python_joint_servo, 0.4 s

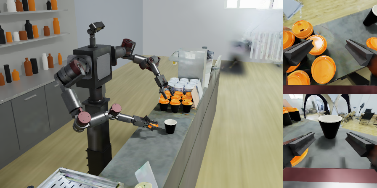R joints 127 -63 -141 -92 -4 37 55, 509 -119 55, 80 50 -34, 53 -85 0, 81. L joints 25 52 -14 -118 -35 81 -72, 489 239 136, 57 -22 -79, -37 -93 -1, 82. Camera 939 -1679 884, -32 88 -34, 94 34 0
right.servo_j([2.209, -1.105, -2.452, -1.603, -0.068, 0.644, 0.952])
right.gripper.move(0.081)
left.servo_j([0.444, 0.914, -0.244, -2.052, -0.617, 1.416, -1.264])
left.gripper.move(0.082)

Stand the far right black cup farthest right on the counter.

right.gripper.move(0.083)
left.servo_j([0.597, 0.785, -0.332, -2.078, -0.520, 1.338, -1.234])
left.gripper.move(0.083)
